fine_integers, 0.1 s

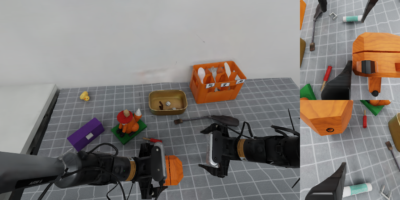R 253 -119 84, 37 54 -76, 93 -17 33, 99. L 187 23 85, 19 -64 -74, -97 -1 -24, 82. Camera 11 42 616, 66 2 -75, -1 -100 -3
25300,-11869,8414,-20580,-19170,-10150,9910,18719,2258,8548,18175,-19596,9208,8198

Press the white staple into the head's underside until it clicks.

27997,-14051,7200,-22533,-18995,-9448,9851,18707,2237,8564,18160,-19593,9214,4111
